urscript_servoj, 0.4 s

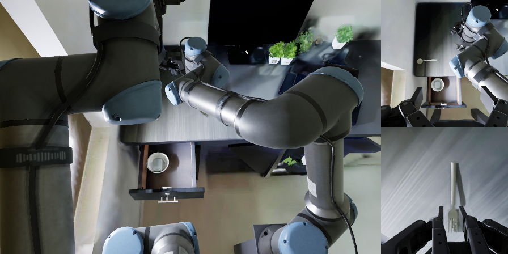R joints -55 -123 -88 -59 90 -9, 622 28 257, 0 0 -100, 68 -73 0, 25. L joints -86 -63 -93 -89 89 3, 379 141 705, 42 0 -91, 1 -100 0, 87. Camera -32 60 1146, 49 -1 -87, -2 -100 -1
servoj([-0.9564, -2.1493, -1.5309, -1.0361, 1.5751, -0.1484]) # right
rq_move(181) # right
servoj([-1.4954, -1.1035, -1.6198, -1.5551, 1.5452, 0.0550]) # left
rq_move(1) # left

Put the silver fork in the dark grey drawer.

servoj([-0.9643, -2.1740, -1.5353, -1.0073, 1.5768, -0.1549]) # right
rq_move(182) # right
